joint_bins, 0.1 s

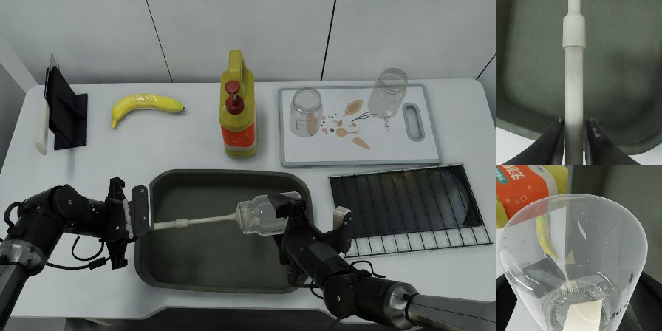R joints 62 93 -35 52 -29 70, 265 -8 138, 71 49 -51, -55 -8 -83, 77. L joints 2 74 -42 -24 53 97, 240 239 137, 20 -31 -93, -98 -15 -16, 15. Camera -5 0 869, 46 6 -89, 3 -100 -5

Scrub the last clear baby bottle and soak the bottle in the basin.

128 128 128 128 128 128 140 132 128 128 128 130 132 0
